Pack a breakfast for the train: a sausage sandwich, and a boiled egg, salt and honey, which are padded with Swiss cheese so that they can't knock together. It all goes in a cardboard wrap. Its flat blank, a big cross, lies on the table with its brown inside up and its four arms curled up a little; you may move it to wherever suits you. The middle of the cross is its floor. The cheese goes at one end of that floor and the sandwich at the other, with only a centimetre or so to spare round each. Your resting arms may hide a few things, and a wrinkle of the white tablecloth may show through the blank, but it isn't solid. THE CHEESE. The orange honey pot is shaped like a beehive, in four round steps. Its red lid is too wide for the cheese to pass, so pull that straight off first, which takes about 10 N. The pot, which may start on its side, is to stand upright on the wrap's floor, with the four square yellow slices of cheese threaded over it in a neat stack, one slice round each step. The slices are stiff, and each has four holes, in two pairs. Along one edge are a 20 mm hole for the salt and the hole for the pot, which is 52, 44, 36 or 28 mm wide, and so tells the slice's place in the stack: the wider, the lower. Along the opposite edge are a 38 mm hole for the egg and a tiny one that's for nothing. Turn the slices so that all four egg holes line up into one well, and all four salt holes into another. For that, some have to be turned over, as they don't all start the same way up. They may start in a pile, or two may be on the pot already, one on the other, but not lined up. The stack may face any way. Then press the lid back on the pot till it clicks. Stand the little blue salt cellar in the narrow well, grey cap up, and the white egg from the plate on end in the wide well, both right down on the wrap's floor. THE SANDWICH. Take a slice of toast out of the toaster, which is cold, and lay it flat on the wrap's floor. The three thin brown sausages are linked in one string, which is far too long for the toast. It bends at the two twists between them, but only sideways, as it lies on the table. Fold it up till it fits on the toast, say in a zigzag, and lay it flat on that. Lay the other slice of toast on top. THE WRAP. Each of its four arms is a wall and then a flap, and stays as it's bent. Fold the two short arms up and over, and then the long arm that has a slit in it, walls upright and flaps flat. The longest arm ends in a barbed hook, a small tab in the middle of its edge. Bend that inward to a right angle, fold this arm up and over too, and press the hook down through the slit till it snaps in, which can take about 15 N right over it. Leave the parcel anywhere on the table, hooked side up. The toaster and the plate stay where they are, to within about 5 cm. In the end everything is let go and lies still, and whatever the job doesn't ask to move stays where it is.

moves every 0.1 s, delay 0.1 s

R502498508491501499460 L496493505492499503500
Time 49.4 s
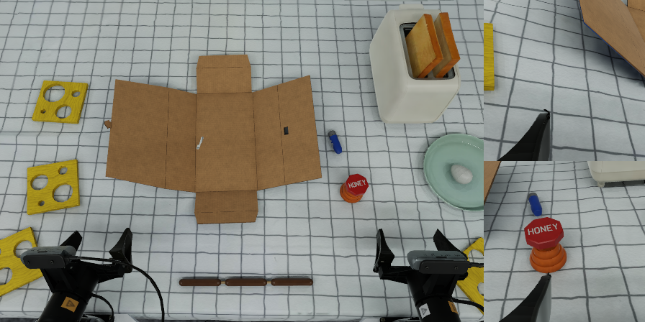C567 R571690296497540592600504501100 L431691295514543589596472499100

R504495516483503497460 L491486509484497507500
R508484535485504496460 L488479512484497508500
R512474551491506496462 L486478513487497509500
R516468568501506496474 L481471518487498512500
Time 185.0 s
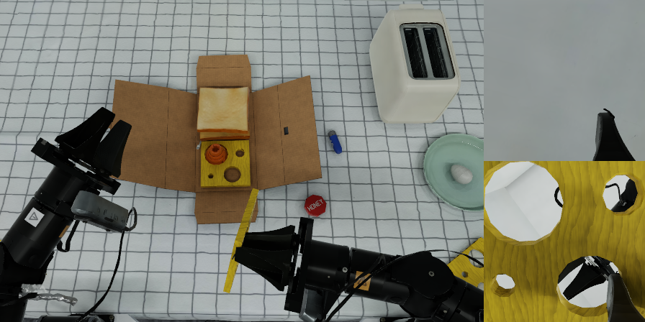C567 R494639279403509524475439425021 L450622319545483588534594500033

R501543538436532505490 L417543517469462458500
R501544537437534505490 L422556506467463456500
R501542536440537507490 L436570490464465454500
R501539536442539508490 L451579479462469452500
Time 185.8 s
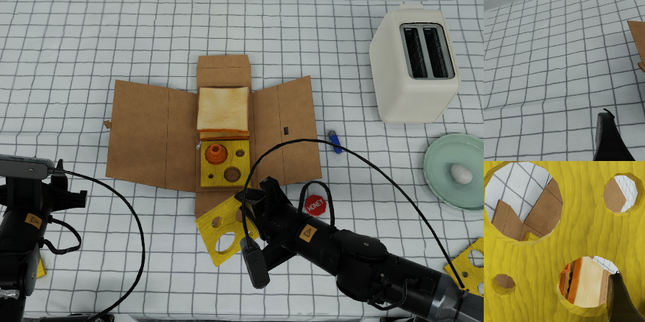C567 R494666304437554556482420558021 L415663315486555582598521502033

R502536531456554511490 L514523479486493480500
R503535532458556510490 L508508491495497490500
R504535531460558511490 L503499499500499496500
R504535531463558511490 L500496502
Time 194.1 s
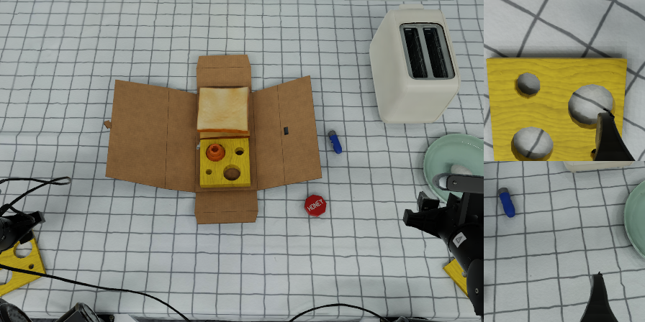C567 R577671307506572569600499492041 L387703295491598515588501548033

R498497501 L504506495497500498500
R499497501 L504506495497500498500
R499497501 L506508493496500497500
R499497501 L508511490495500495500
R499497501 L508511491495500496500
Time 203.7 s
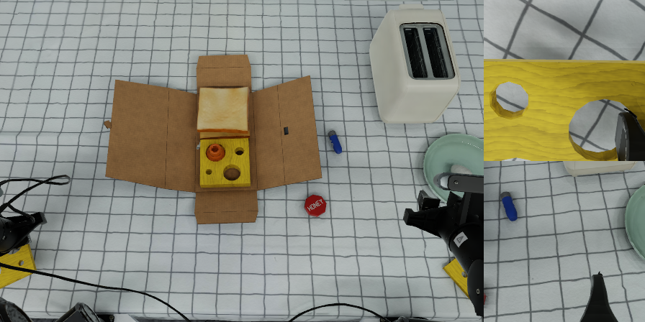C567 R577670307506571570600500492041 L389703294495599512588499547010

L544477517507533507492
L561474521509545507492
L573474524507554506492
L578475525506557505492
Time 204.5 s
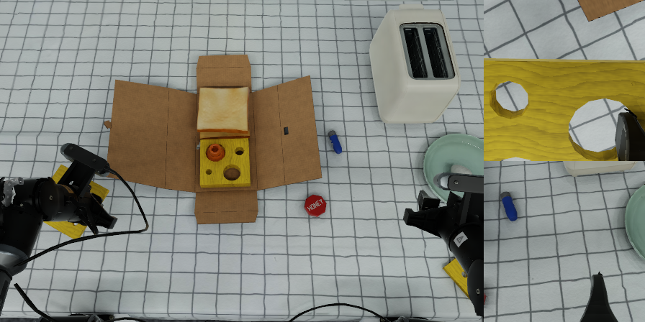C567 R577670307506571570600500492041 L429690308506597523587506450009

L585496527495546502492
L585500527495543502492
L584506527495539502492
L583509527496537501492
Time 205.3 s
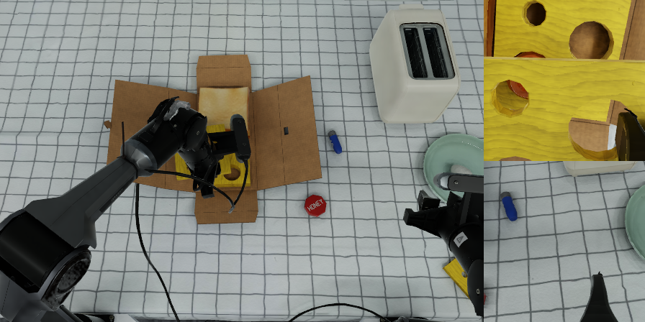C567 R577670307506571570600500492041 L482695327513599504516502401009

L521513505499508499492
L511505503500504499492
L507497501501502498492
L506495501
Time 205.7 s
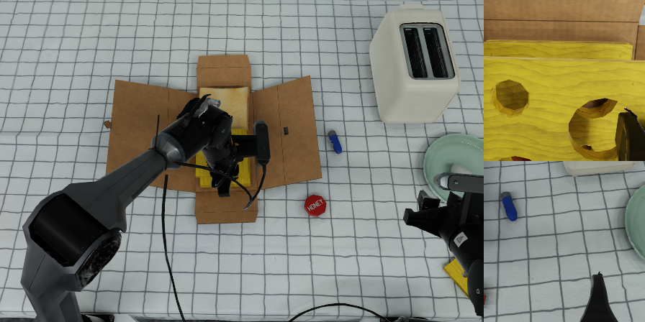C567 R577670307506571570600500492041 L488701328512599500507499400009

L505496501
L505495501
L505495501
L505496501
L505496501
L505495501
L505495501
L505496501
L505496501
L505501501501500497492
L506507501501498497492
L505515501501498497492
L505520500
L504518500
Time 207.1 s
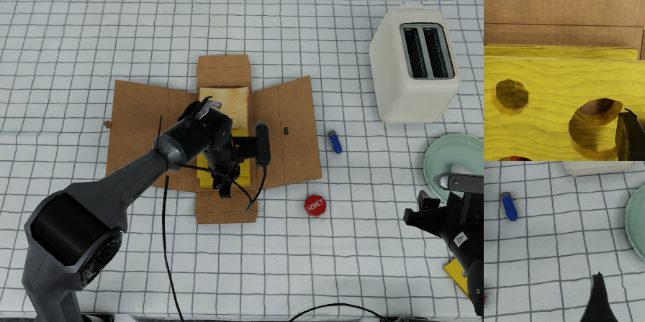C567 R577670307506571570600500492041 L489704328513599501508500400009

L504514501
L504510501
L504509501
L503509500
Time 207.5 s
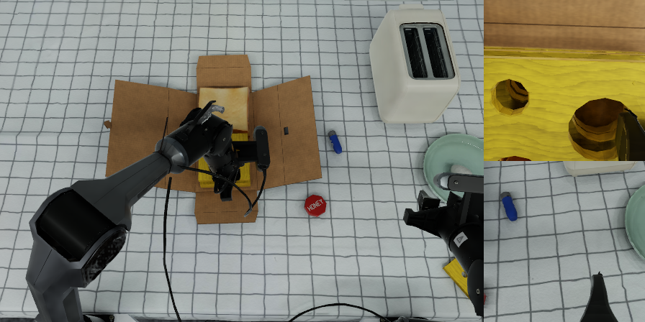C567 R577670307506571570600500492041 L489708329514599502509501400009

L503508499
L503507498
L502507498
L502507498
L502507498
L502507498
L502507498
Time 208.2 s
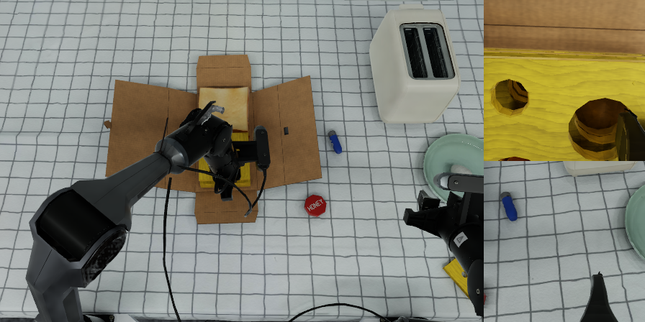C567 R577670307506571570600500492041 L489708329514599502509501400009

L502507498
L502507498
L502506498
L502507498
L502507498
L503509497
L504512496
L504512497
L504511497
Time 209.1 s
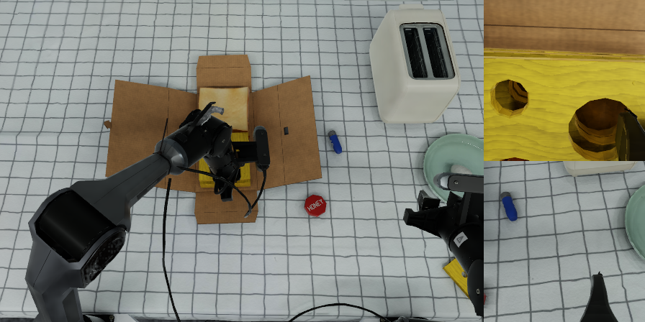C567 R577670307506571570600500492041 L489708329515599503509502400009

L502508497
L501505497
L501505497
L501506497
L501506497
L501505497
L501506497
L501506497
L501505497
L501506497
L501506497
L501505497
L501505497
L501506497
L501506497
L501497497
L500489497
L500482497
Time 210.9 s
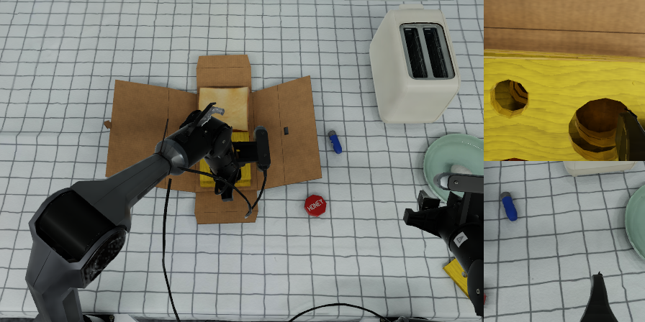C567 R577670307506571570600500492041 L490708329515599503509502400009

L501475498
L502478500
L502482501
L502486501
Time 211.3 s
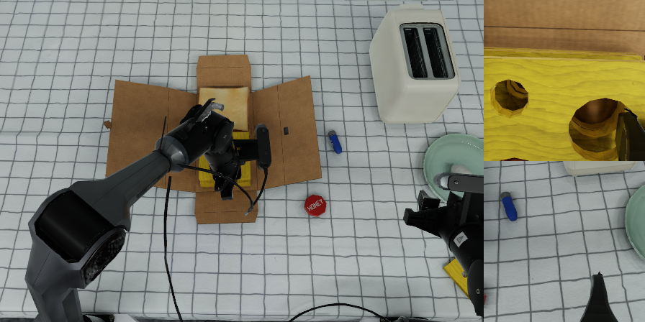C567 R577670307506571570600500492041 L489705328514599501508499400009

L502488501
L502488501
L502488502
L502488501
L502488501
L502488502
L502488501
L502488501
L502488502
L502488502
L503483502503500497492
L504478503504499497492
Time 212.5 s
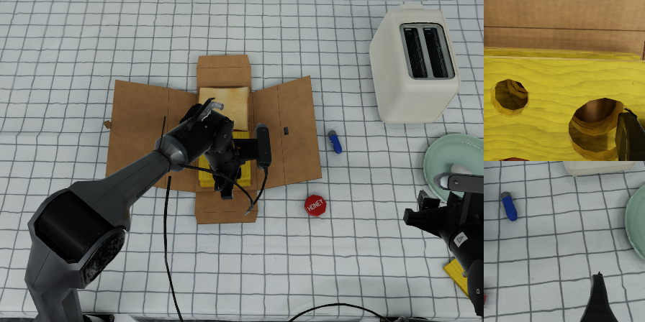C567 R577670307506571570600500492041 L489705328514599501508499400009

L504479503503499497492
L503483502502500497492
L501492500501500499492
L500499500500500500492
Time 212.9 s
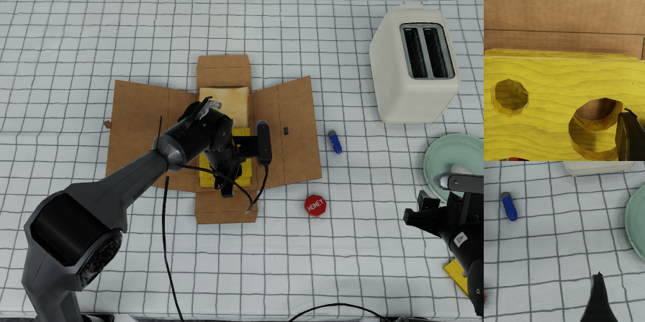C567 R577670307506571570600500492041 L490703329515599502509501400009

L500498500
L500497499
L500497499
L500497499
L500497499
L500497499
L500496499
L500497499
L500497500
L501497500
L500496500
L500497500
L500497500
L500499500
L500503499
L500505499
L500507499499500499492
L502508501
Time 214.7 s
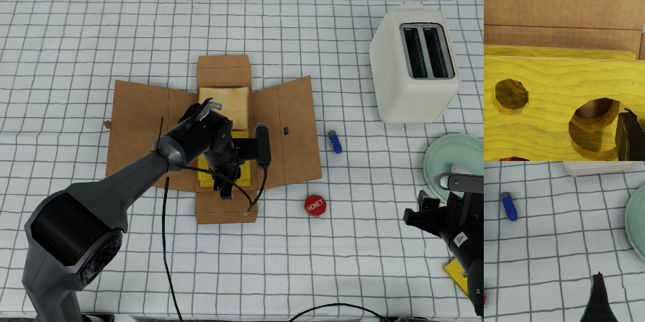C567 R577670307506571570600500492041 L489704328514599501509500400009

L502509503501500497492
L502510503
L502510503
L501510503
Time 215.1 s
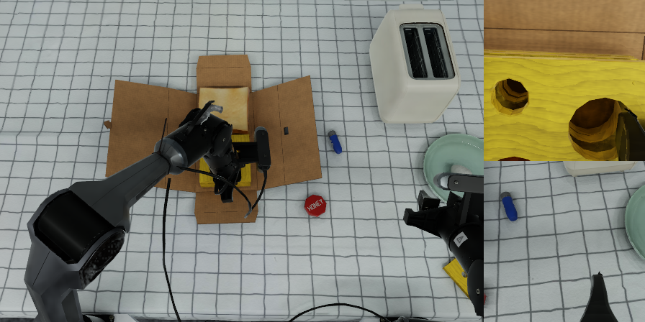C567 R577670307506571570600500492041 L490708327515599500508499400009

L501510503
L501506503
L500503502
L500502502
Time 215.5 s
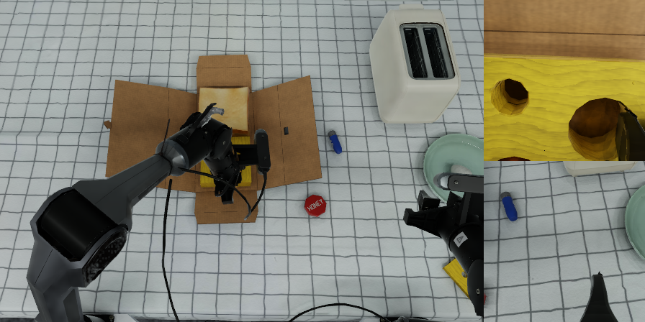C567 R577670307506571570600500492041 L490710328516599501508500400009

L500502502
L500502502
L500502502
L500502502
L500502502
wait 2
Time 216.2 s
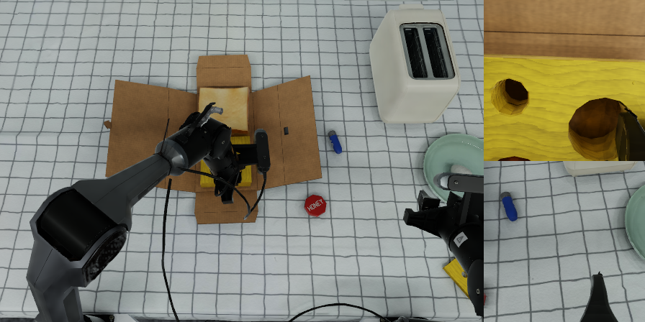C567 R577670307506571570600500492041 L490710328517599501508500400009

hold
R500500500500500500494 L500501501500500500521
R500500500500500500494 L500501501500500500521
L500501500500500500515
L499498498
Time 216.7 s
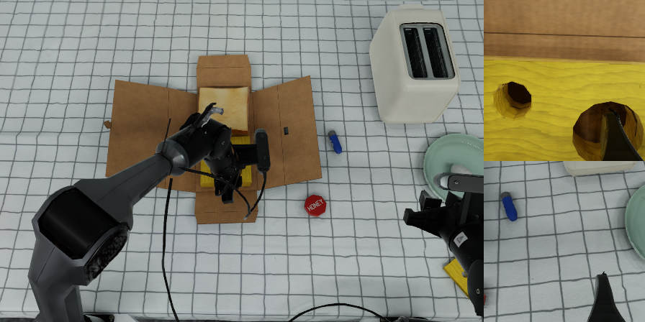C567 R577670307506571570600500492036 L490711328517599502508500400028

L499496498
L499496498
L500495498
R506506493495493490500 L499483498
R512511487491486480500 L499472498
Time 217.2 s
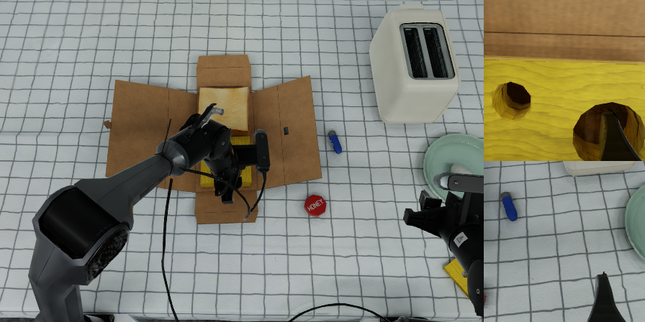C567 R577670307506571570600499492036 L490711328517599502508500400029

R521521476483476468500 L488463494500494500500
R528529467476470461500 L476457491501488500500
R535537457467466461500 L455458485502477499500
R539543451460465463500 L438462479503469499500
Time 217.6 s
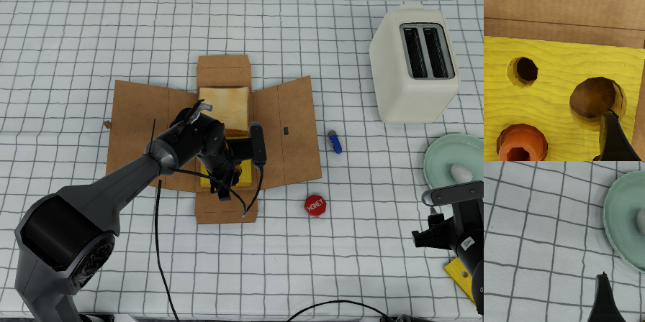C567 R584676301515578560593468519036 L487702327519598504516501401029

R544548444452470476500 L427464476505463496500
R547552439447478488500 L425464477508459494500
R545550438451493505500 L426464479513457491500
R541545441457504516500 L427464479515455490500
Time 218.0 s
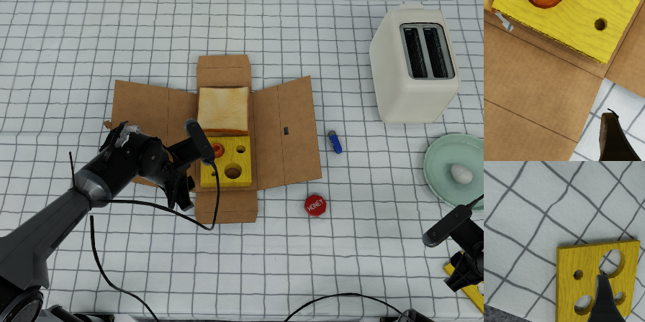C567 R599690285524594522572467561036 L464692320519597517554504416029

R528538457471509515500 L427464480519453488500
R516534471483508511500 L426463480522451487500
R506522484492505506500 L427464480524451487500
R502512491496503503500 L429464480526451487500
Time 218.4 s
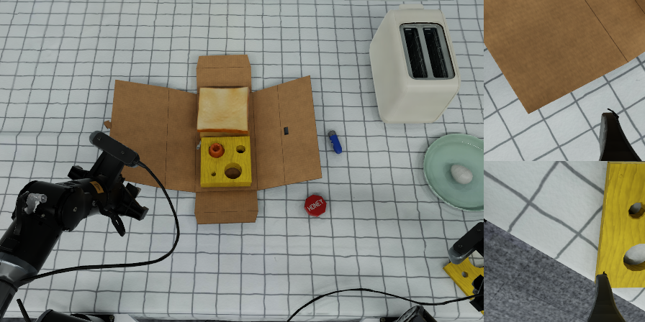C567 R608703273510599491579498561036 L440681313515588546590507457029

R499506493497500502500 L441470482523458489500
R498504493497500502500 L451474485519465491500
R497503493497500502500 L471483491512479495500
R497503493497500502500 L486489495506490498500
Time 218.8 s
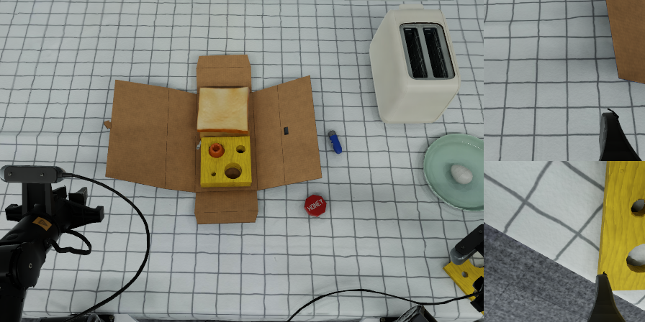C567 R609704272509599490580499559036 L419672308495572570600501506029

R497503494497500502500 L498494497503497499500
R497503494 L500494498
R497503494 L500494498
R498503494 L499495498
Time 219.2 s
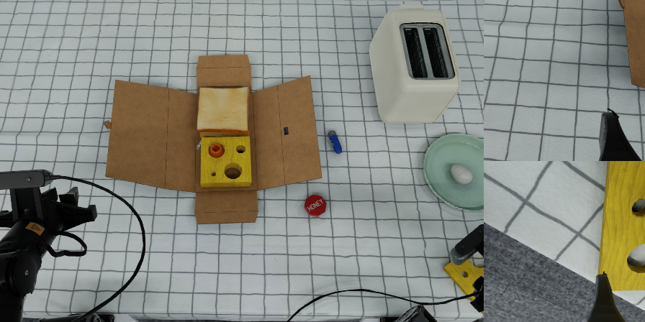C567 R609704272509599490580499559036 L419672308495571570600499508029

R498503494 L500495498
R498502495 L500495498
R498502495 L500495498
R498502495 L500494498
R498502495 L500494498
R498502495 L500494498
R498502495 L500495498
R498502496 L500495498
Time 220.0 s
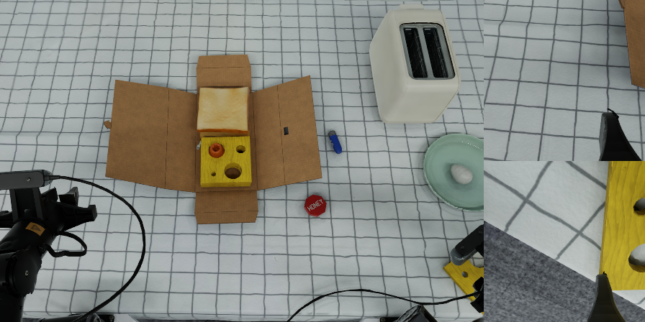C567 R609704272508599489580500559036 L419671308495571571600499508029

R498501497 L500495499
R498501498 L500496499
R499501498 L500496499
R499501498 L500496499
R499500499 L500496499
L500496499
L500496499
L500496499
L500496499
L500496499
L500496499
R501511499 L500496499
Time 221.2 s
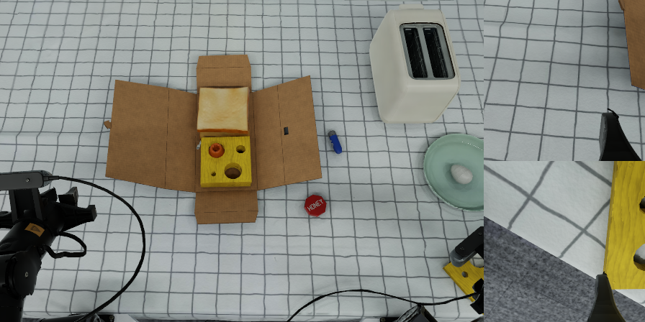C567 R608705271508599488580501559036 L419671308494570571600499509029

R503522499 L500497499
R505526499 L500498499
R507524501502500498500
R506519502502501497500
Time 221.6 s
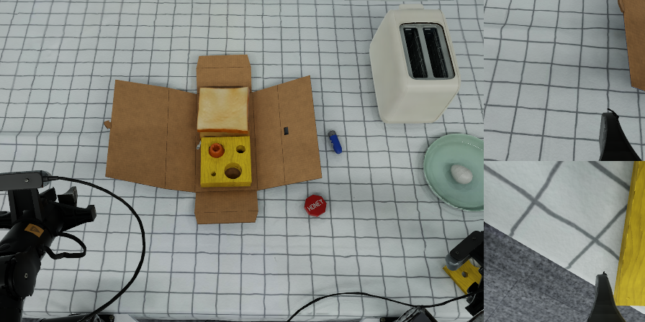C567 R608712270506599486580504560036 L419671308494570572600499509029

R504516502502501498500
R503510502
R502505502
R502502502
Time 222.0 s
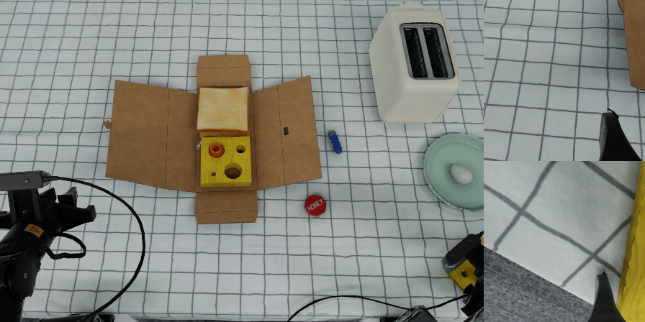C567 R609715270507599487580503560036 L419670307494570571600499509029

R502501501
R502501501
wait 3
R501501501501501499464
R500501501501501499464
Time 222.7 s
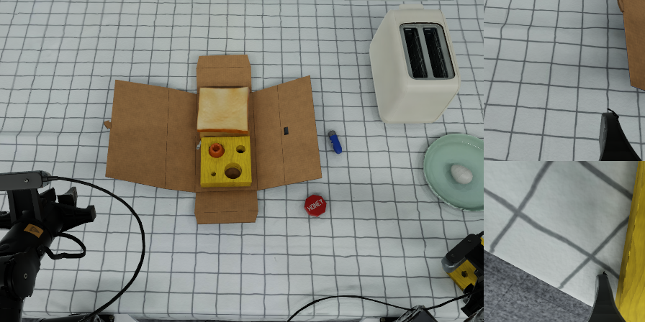C567 R609716270507599488580502560024 L419670307494570571600499509029

R500501500500500500477
R500501500500500500477
R500501500500500500477
R500487500
R500473500
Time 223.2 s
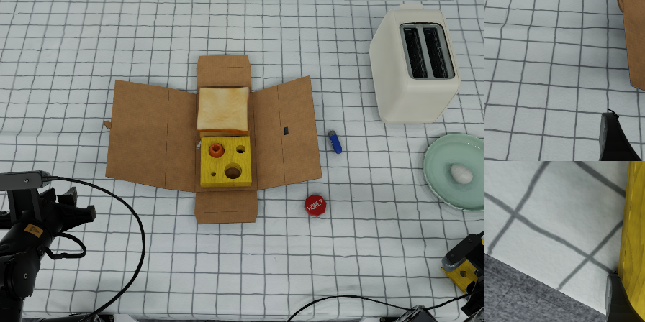C567 R609716270507599488581502559023 L419670307494570571600499509029

R500461500
R499456501
R498469501
R498482502
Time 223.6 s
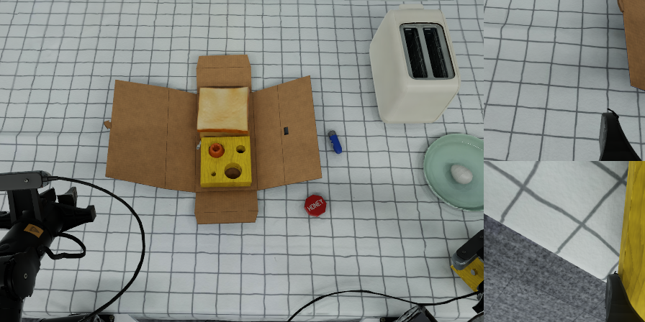C567 R610705270508599486580501559023 L419670307494570571600499509029

R498492502
R499494503
R500495503
R500495504
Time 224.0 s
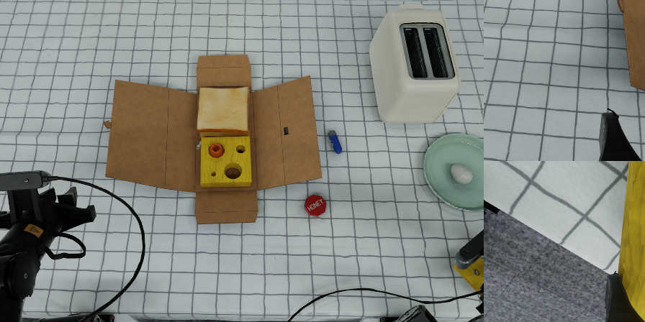C567 R610703269508599486580502559023 L419670307494570571600499509029

R500495504
R500495504
R499495504
R499495504
R499496503
R500497502
R500497502
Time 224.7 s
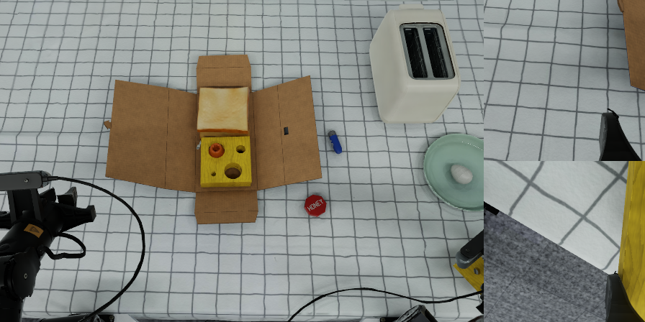C567 R610703270508599486581502559023 L419670307494570571600499509029

R500497502
R500498502
R500498502
R500498501
R500498501
R500498502
R500498501
R500498501
R499498501
R500498501
R500498501
R492498514502490498490 L514493502501501492514
